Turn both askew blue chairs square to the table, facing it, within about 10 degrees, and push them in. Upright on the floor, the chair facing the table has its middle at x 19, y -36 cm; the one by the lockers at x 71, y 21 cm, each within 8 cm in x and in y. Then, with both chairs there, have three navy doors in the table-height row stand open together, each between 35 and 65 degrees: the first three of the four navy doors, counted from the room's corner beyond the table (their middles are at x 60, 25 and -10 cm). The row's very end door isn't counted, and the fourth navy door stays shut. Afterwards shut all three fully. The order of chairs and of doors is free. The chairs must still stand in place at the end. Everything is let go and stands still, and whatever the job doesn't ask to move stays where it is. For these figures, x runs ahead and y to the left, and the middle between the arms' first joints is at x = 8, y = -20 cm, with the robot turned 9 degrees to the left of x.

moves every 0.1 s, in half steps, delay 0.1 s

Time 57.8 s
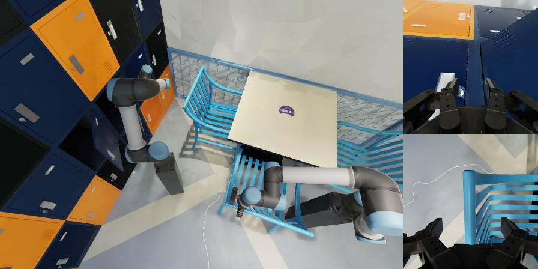C560 R558786295500600500534500594085 L365794530451586515471501404040

L476510533500510504500
L485506517
L492506507
L494504504
L496504502
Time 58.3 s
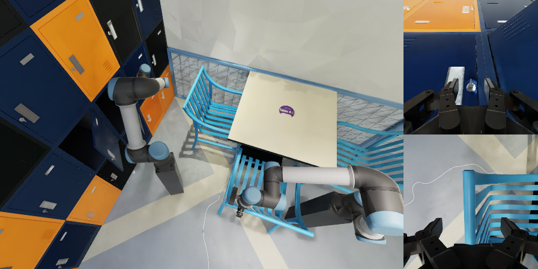C560 R558786295500600500534500594085 L362795536450585518466500406040

L496504502
L498504500
hold
hold
hold
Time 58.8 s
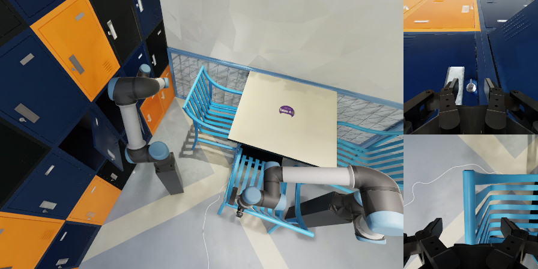C560 R558786295500600500534500594085 L361796536450585518466500406040

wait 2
L496504502
L494510504
L492512503
L490516505500500500488
L490516505500500500488
L490516505500500500488
L490516505
L490514505
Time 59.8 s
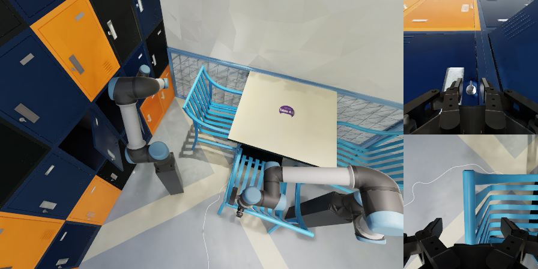C560 R558786295500600500534500594085 L360798537450585518466500406028

L490514505
L492512505
L492512503
L494508504
L494508504
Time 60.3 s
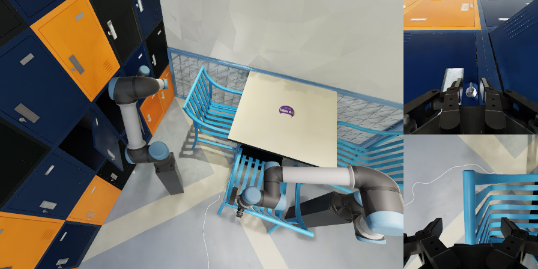C560 R558786295500600500534500594085 L358800537450585518466500406028

L496508504
L496508504
L496506504
L496506504
L496506502500502500491
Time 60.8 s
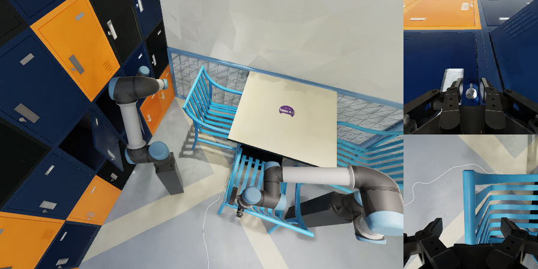C560 R558786295500600500534500594085 L357801538450585518466500406028

L496506502500502500491
L496506502500500500491
L496508502
L496508502
L496506502
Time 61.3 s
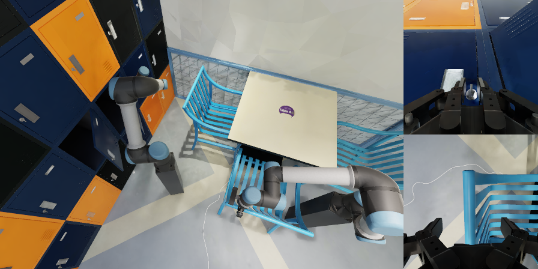C560 R558786295500600500534500594085 L357802538450585518466500406019

L498504502500500500495
L498502502500500500495
L498502502500500500491
L498502502500500500491
L498502502500500500492
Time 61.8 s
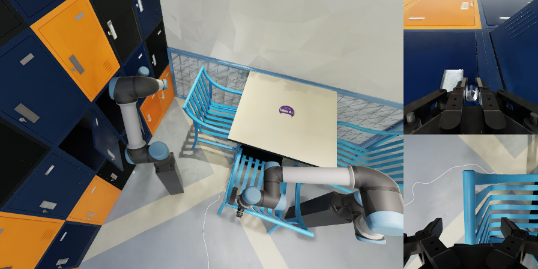C560 R558786295500600500534500594085 L356803538450585518466500406014

L500502502500500500493
L502496494500500500489
L502496494500500500489
L502496494500500500487
L502496496
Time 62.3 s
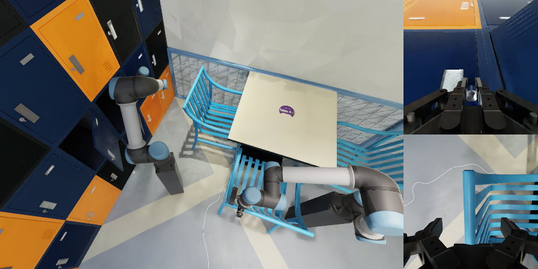C560 R558786295500600500534500594085 L356803538450585518466500406013

L502496496
L502496496
L502496496
L502496496
L502496496
L502496496
L500496496
L500496496
L498496496
L498496496
L510496495500496500490
L521496491500492500490
L529496490500488500490
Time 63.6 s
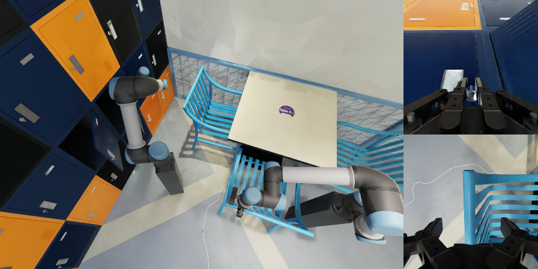C560 R558786295500600500534500594085 L357803538450585518466500406013

L537496488500484500490
L541496487500482500490
L541496489500482500490
L543496489500482500490
L545496489500482500490
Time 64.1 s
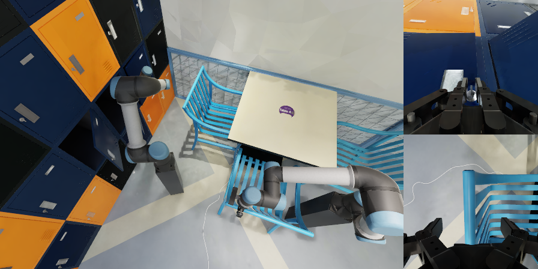C560 R558786295500600500534500594085 L362803536449585514473500404013

L545496491500482500490
L545496491500482500490
L547496493500482500490
L545496493500482500490
L544496495500482500490
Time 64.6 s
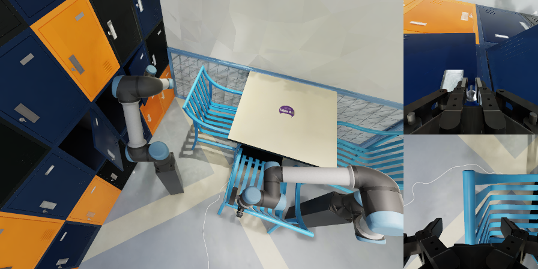C560 R558786295500600500534500594085 L369803535448585510482500402013

L544496497500482502490
L542496497500482502490
L544496499500482502490
L546496499500482500490
L544496499500482500490
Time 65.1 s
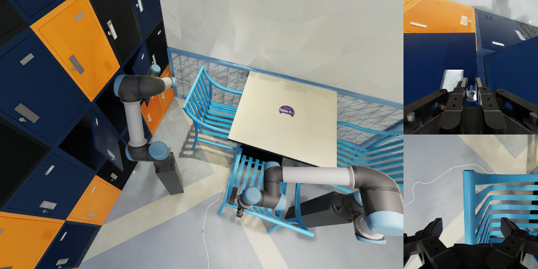C560 R558786295500600500534500594085 L376803535447585504492500400013

L544498501500482500490
L546498501500482500490
L542498503500482500490
L544498505500482500490
L544498505498482500490
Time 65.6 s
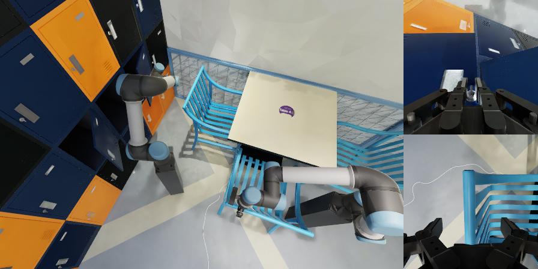C560 R558786295500600500534500594085 L383803535447585500501500400012

L544498505498482500490
L544498507498482500490
L546498507500482500490
L544498509500482502490
L546498509500482502490
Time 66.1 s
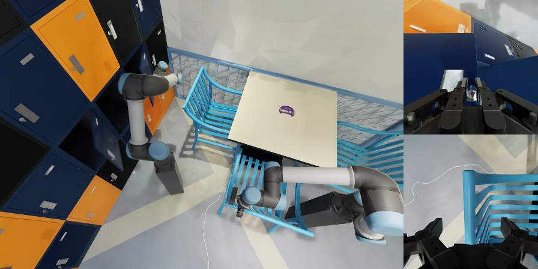C560 R558786295500600500534500594085 L390803535448585494511500401012

L545498511500482502490
L543498511500482500490
L545498513500482500490
L545498513500482500490
L545498515500484500490
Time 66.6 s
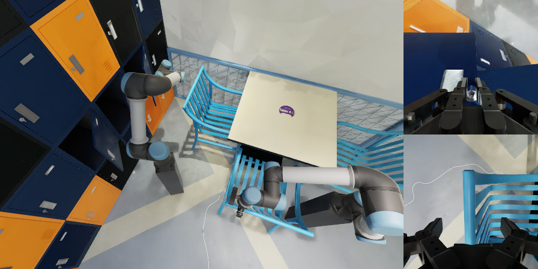C560 R558786295500600500534500594085 L396803537448585489520500402012

L545498515500482500490
L547498517500482500490
L545498517500482500490
L545498519500482500490
L547498521500482500490
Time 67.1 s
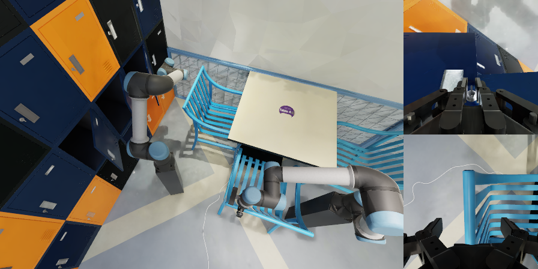C560 R558786295500600500534500594085 L402803539450585484529500404012

L545498521500484500490
L535498516500488500514
L523498511500492500514
L513498509500496500514
L508498506500498500514
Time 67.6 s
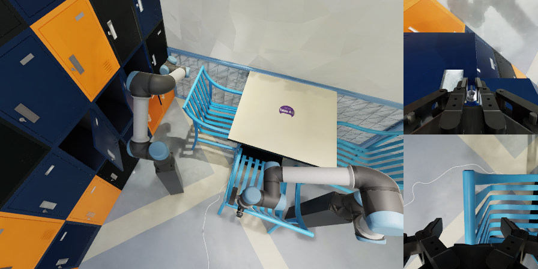C560 R558786295500600500534500594085 L408803541451585480536499407017

L506500504500498500505
L504502504
L504502502
hold
hold
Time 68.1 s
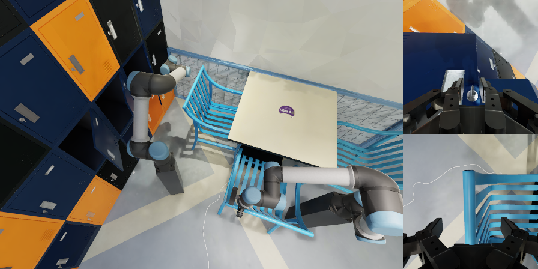C560 R558786295500600500534500594085 L408802541451585480537500407026

hold
hold
hold
L523458509500502500514
L547416519500502500514
L545418519500500500514
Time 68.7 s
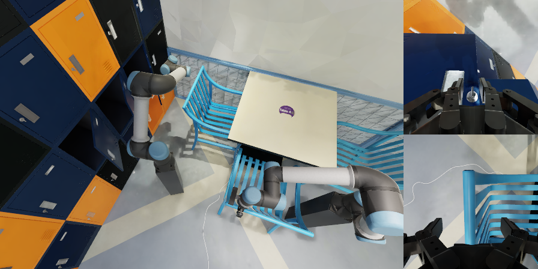C560 R558786295500600500534500594085 L409801542451585480537499407026

L537430514502500500514
L523452509
L512470505
L506480502
L502484502
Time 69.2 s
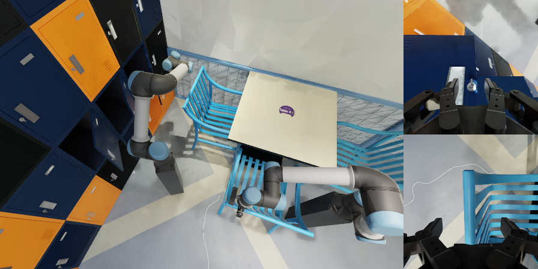C560 R558786295500600500534500594085 L414794544451585480537499407040

L500488502
L500492502
L500496502
hold
hold
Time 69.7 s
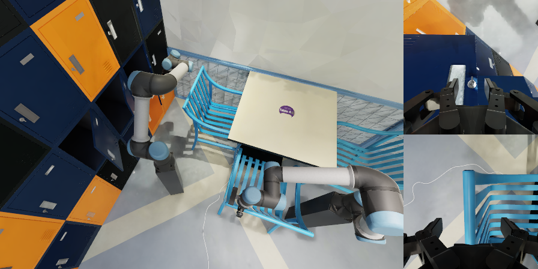C560 R558786295500600500534500594085 L415792544451585480537500407040

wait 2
L493502518498506500500
L474502566500516498500
L448502625500532498500
L421506671500544500500
L406506687498550502500
L412508663498544504500
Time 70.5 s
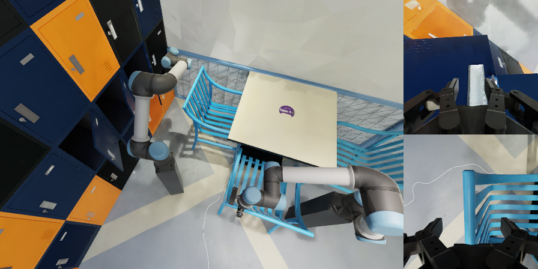C560 R558786295500600500534500594085 L411791553450585485529500404040

L433510614498532504500
L456510569498520502500
L476512537498510502500
L487512517
L494512508
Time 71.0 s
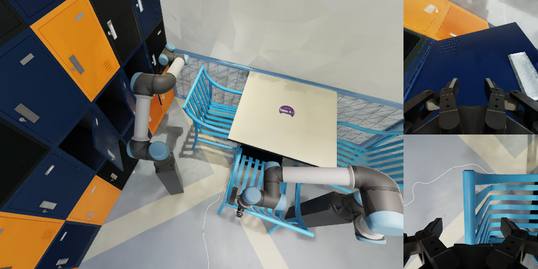C560 R558786295500600500534500594085 L401790573447585494511500401040

L496512502
L496510500
L498508498
L498506498
hold
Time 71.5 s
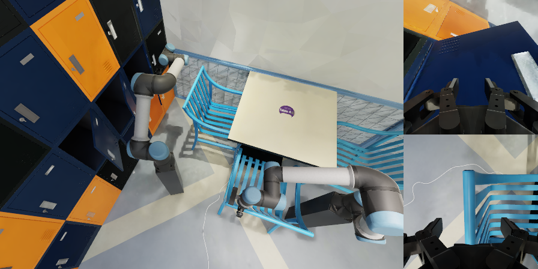C560 R558786295500600500534500594085 L400792574447585494510500401040

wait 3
L490498493500502500500
L481498491500504500500
L471498486500508500500
L463494486502510500500
L459492483502510498500
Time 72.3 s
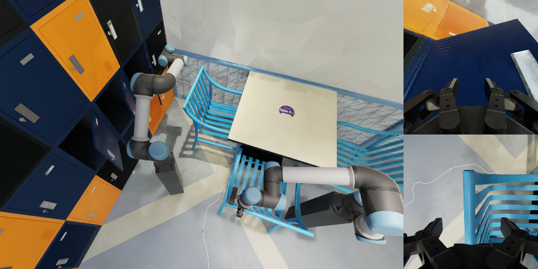C560 R558786295500600500534500594085 L398793573447584494509499400040

L463490486502510498500
L461488486502512498500
L459488485502514500500
L457488485502516500500
L461488488502514500500
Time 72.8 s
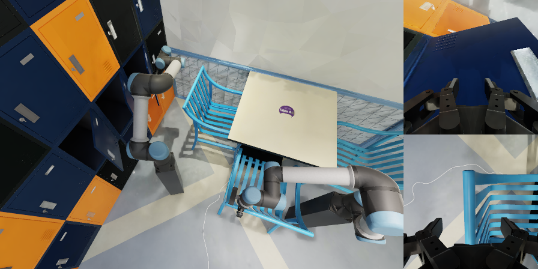C560 R558786295500600500534500594085 L393793570447585497503499400040

L459488487502516500500
L457488489502516500500
L455488489502518500500
L458488491502516500500
L458488493502518500500
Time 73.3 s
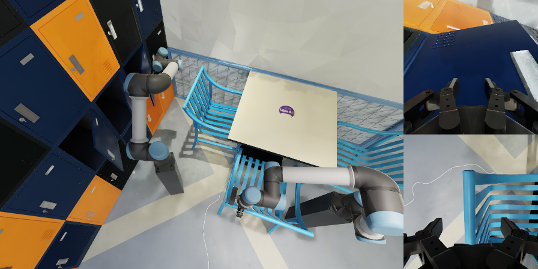C560 R558786295500600500534500594085 L386793569447585502495499400040

L456488495502518500500
L454488495502520500500
L458488495502518500500
L460488498502518500500
L462488500502516500500
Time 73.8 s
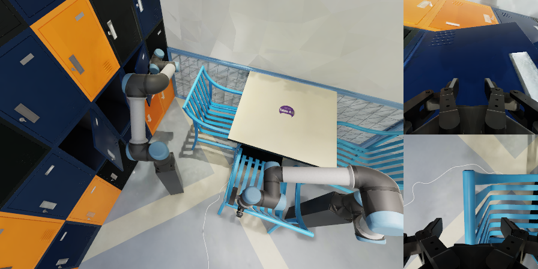C560 R558786295500600500534500594085 L380793568447585507485499401040

L464488502502516500500
L466488502502514500500
L470490502502514500500
L474490500502512500500
L478490501502510498500
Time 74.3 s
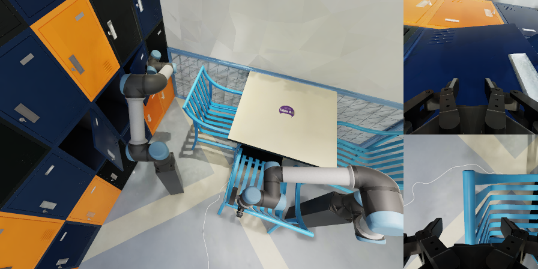C560 R558786295500600500534500594085 L375793568448585511478499403040

L480488503502510498500
L480488503502510498500
L482488503502510500500
L482488503502510500500
L484488503502510500500
